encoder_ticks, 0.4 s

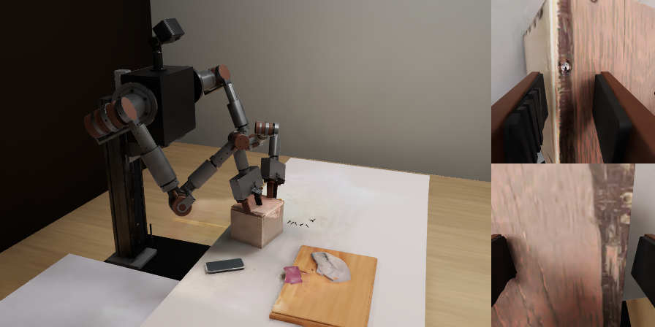R joints -63 93 66 -105 3 117 53, 411 -125 157, 25 3 -97, -26 -96 -10, 72. L joints -117 -95 136 -96 -25 85 -55, 447 8 156, 11 -51 -85, -23 -85 48, 26. Camera 940 -1679 936, -32 88 -34, 94 34 0
1329,3105,2800,859,2082,3374,2655,72,720,966,3599,961,1761,3010,1423,26

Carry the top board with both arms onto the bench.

1336,3113,2799,870,2077,3373,2656,72,720,963,3602,966,1762,3007,1422,26
